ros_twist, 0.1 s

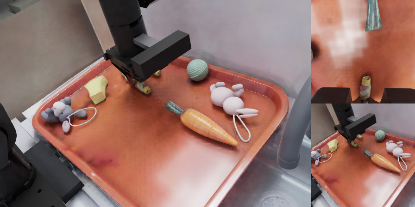R 279 35 18, -1 0 -100, -99 13 1, 11. Camera 45 -373 347, 41 63 -66, 69 -69 -24

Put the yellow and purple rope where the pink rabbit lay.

twist: {linear: {x: -0.204, y: -0.079, z: 0.094}, angular: {x: 0.05, y: 0.12, z: 0.58}}
gripper: {position: 0.000}
